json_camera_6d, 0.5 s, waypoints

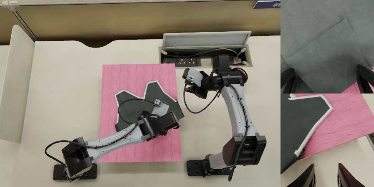R 211 -29 996, -58 8 81, 32 -90 31, 31. L 68 116 1006, 14 -11 98, 93 36 -10, 81. Camera 1126, 0 -31 -95
{"right": {"position": [0.211, -0.029, 0.996], "rotation": [-0.752, -0.437, -0.494, 0.317, -0.896, 0.309], "gripper": 0.031}, "left": {"position": [0.068, 0.116, 1.006], "rotation": [0.340, -0.928, -0.151, 0.930, 0.356, -0.096], "gripper": 0.081}}

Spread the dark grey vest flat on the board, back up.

{"right": {"position": [0.211, -0.029, 0.996], "rotation": [-0.752, -0.437, -0.493, 0.318, -0.896, 0.308], "gripper": 0.030}, "left": {"position": [0.062, 0.122, 1.004], "rotation": [0.437, -0.886, -0.153, 0.880, 0.456, -0.129], "gripper": 0.080}}
